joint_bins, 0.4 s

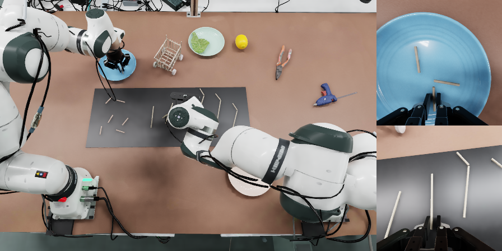R joints -76 -48 140 -108 9 152 74, 331 50 23, 43 -5 -90, -10 -100 1, 15. L joints -9 33 -5 -114 3 145 -37, 589 391 21, -1 -1 -100, 36 -93 0, 15. Camera -105 33 1017, 36 0 -93, 1 -100 0

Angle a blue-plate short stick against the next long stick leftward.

128 128 128 128 129 128 128 43 128 129 128 129 128 128 128 43
